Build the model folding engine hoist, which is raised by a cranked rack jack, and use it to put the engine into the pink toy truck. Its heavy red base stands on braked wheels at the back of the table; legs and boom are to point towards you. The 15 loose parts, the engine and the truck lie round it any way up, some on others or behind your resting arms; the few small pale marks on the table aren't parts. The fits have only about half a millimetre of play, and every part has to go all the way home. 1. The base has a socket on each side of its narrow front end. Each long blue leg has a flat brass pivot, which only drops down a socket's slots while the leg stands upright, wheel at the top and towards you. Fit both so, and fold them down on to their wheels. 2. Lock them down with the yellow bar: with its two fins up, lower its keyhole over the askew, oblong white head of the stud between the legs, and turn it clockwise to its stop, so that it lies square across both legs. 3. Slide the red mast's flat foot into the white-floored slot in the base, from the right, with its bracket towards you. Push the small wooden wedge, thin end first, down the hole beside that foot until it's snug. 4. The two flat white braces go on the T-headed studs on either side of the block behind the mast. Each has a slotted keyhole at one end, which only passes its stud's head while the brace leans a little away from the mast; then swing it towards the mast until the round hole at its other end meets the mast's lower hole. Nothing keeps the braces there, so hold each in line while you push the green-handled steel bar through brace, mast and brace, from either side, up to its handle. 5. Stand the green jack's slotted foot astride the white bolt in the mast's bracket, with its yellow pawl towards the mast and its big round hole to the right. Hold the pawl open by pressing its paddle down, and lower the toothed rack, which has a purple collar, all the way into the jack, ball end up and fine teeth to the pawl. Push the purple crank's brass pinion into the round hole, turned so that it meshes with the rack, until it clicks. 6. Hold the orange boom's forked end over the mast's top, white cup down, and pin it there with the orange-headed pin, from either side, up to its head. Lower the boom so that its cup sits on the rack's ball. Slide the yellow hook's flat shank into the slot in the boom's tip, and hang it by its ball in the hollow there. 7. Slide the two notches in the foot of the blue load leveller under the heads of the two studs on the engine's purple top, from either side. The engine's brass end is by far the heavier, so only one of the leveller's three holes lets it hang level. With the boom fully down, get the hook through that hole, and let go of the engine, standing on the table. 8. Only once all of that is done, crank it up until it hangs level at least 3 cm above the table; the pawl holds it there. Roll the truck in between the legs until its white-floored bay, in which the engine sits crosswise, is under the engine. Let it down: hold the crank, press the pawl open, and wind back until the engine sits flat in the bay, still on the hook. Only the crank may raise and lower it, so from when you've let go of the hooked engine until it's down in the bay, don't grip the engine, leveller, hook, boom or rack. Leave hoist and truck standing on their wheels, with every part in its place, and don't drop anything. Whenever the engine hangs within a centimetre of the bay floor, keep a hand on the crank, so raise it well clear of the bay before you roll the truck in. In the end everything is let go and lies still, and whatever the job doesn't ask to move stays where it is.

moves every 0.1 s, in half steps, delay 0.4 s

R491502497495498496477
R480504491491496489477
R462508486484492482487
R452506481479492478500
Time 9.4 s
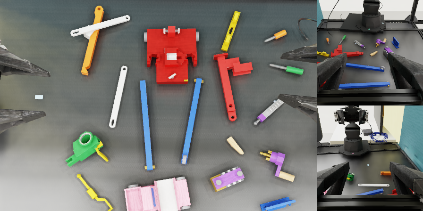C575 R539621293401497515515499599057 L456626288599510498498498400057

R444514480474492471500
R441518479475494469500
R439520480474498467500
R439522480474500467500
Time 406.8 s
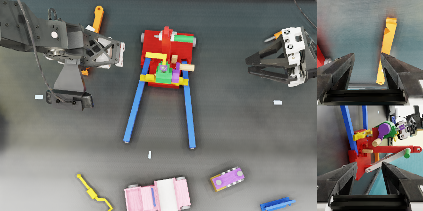C575 R539668315406532491467406511034 L461685328509597524401506514036

L490506518501500509500
L492504517503500508500
L492504517503500508500
L493504519501500509500
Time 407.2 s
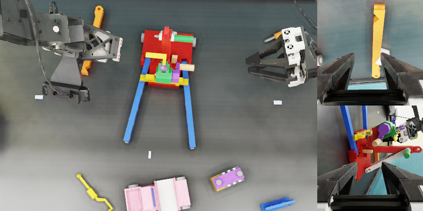C575 R539668315406532491467406511034 L459684332504596528402499517036

L497504514500498507500
L499506510
L501508504
L501508502
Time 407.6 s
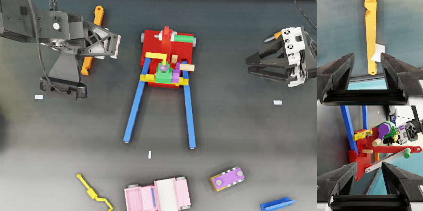C575 R539668315406532491467406511034 L457684335501595530402495519036

L502508503
L501506502
L501504502
hold
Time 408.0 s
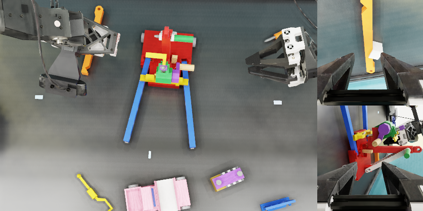C575 R539668315406532491467406511034 L457684336499595530402493519036

hold
hold
hold
L499516506
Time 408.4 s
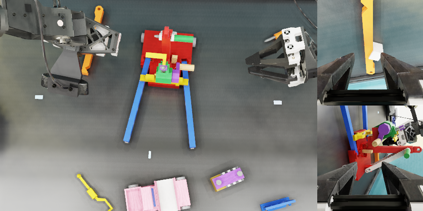C575 R539668315406532491468406511034 L457684336498595530402492519036

L495530510501498497500
L495528508
L490530507
L491530504
L491530504
L489526502
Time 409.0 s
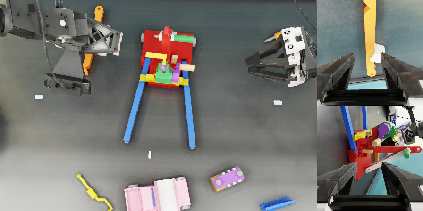C575 R539668315406532491468406511034 L458687337499595530402493517036

L488518500
L490516499
L490520499
L490522499
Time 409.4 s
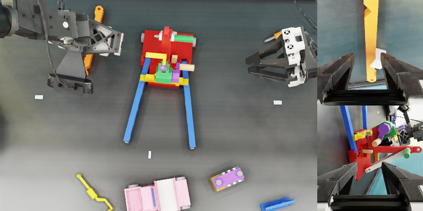C575 R539668315406532491468406511034 L458691339500595530402494517036

L490518499
L490514499
L489510498
L491508497
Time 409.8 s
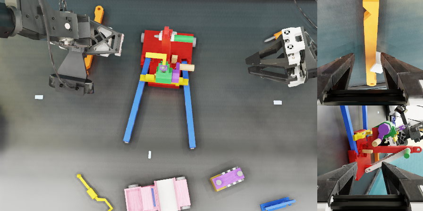C575 R539668315406532491468406511034 L458693340500595530402494517036

L490506495
L490506495
L491506497
L492504495
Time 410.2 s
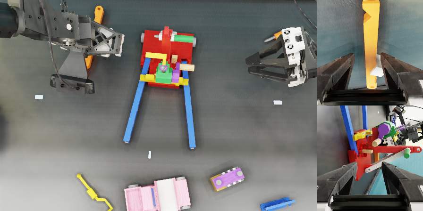C575 R539668315406532491468406511034 L458694340500595530402494517036

L493504497
hold
hold
hold
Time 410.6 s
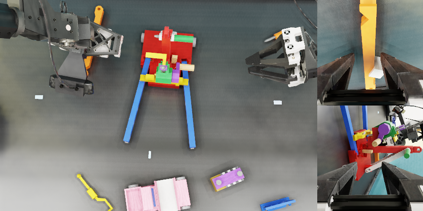C575 R539668315406532491468406511034 L457695340499595530402493517036

L500500500500500500464
L500498500500500500464
L500498500500500500477
L502498499500500500487
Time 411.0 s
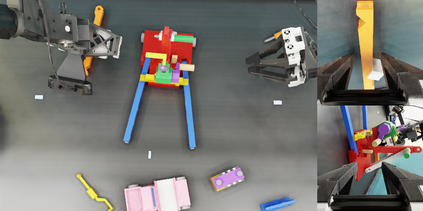C575 R539668315406532491468406511034 L456695339499595530402493518036

L502498499500500500487
L503500501500500500487
L503500501
L503500501
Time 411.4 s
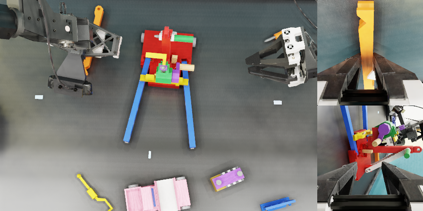C575 R539668315406532491467406511034 L456695339499595530402493518014

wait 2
L503476501
L504456499
L518434491501502487490
L535422484502506475490
L551426472502506463490
L559436462502508456490
L559444455500508452490
L556444454499508451490
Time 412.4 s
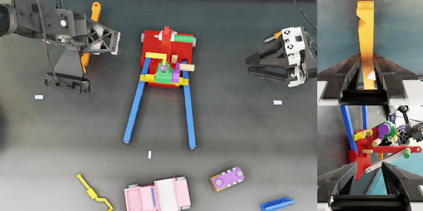C575 R539668315406532491467406511034 L457689339500596529401495517014

L551444454498506453490
L549442454497506452490
L546442453497506452490
L545438452497506452490
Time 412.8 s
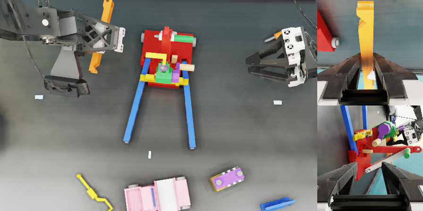C575 R539668315406532491467406511034 L466679334525592530404520520014

L544436450495506453490
L541436449493506452490
L539438450490506452490
L538438452490504452490
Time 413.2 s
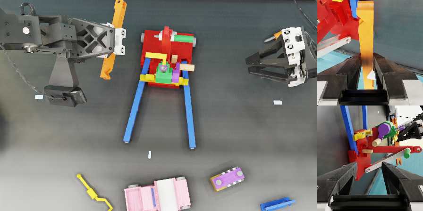C575 R539668315406532491467406511034 L474670327550582527414546522014

L536440453488504453490
L536442453488504453490
L536444453487502454490
L535446455484502453490
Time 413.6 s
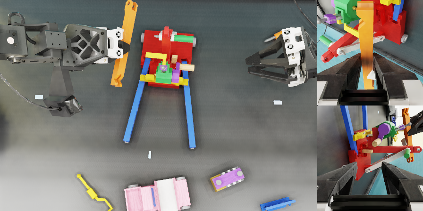C575 R539668315406532491467406511034 L481659320572566523430568522014

L537452462482500454490
L538464463480502455490
L539478468480500458490
L535484473480500463490
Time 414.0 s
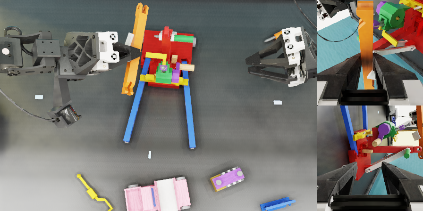C575 R539668315406532491467406511034 L488650313587546517452586517014

L526490478484500472490
L521492481485498474490
L518492484487496473490
L516492485488498474490
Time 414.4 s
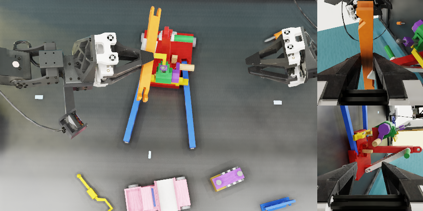C575 R539668315406532491467406511034 L494643307596523514476597508014

L512500485491500482490
L508506490494500487490
L505512490495500489490
L505516492495500492490
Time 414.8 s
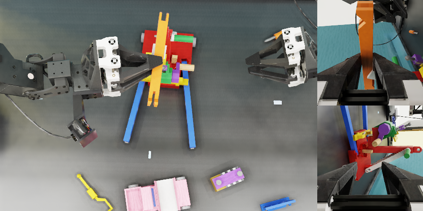C575 R539668315406532491467406511034 L498642305599509514491600500014

L502508489496500493490
L500504493
L499502491
L500502493
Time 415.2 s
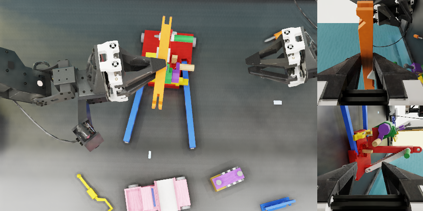C575 R539668315406532491467406511034 L499643304599502515498600497014

L499502491
L498502494
L498502494
L498502497
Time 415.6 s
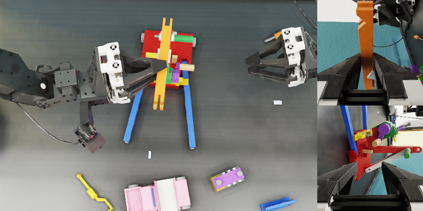C575 R539668315406532491467406511034 L499644304599501516500600496014

hold
hold
hold
hold
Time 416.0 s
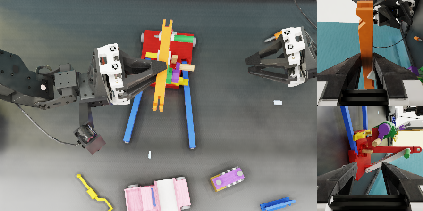C575 R539668315406532491467406511034 L499644304599500515500600495014

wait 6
L499502503503502498490
L500504500
L499504503
L499504506
L499504506
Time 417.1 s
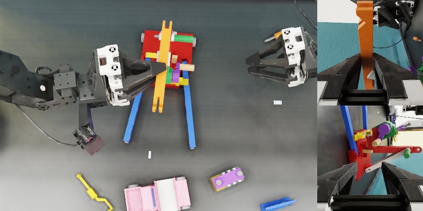C575 R539668315406532491467406511034 L499644303599500515500600495014

L500502507
L500504507
L500502507
L498502508
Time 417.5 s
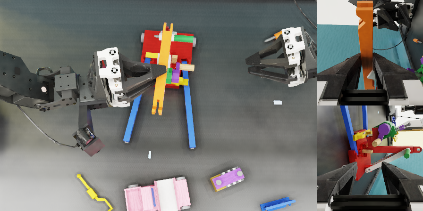C575 R539668315406532491467406511034 L499645303599500514501600496014

L498500508
L498502508
L498502508
L499502506
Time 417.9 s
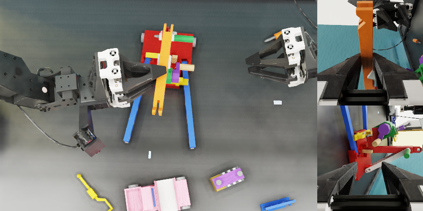C575 R539668315406532491467406511034 L499646302599500513501600496014

L498504508
L498504508
L498504508
L501506509
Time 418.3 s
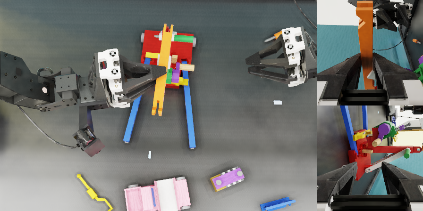C575 R539668315406532491468406511034 L499646302599500513501600496014

L501506509
L500504507
L499504506
L501504504
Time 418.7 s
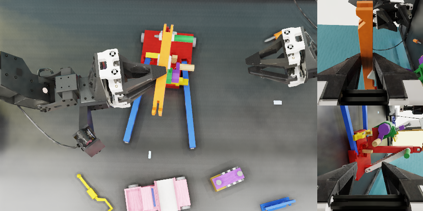C575 R539668315406532491468406511034 L499646302599499513501600496014

L501504504
L499504503
L499504503
hold
L502502503
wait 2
L501494502498498501490
L501488504
L500486500
L500488500
L500486500
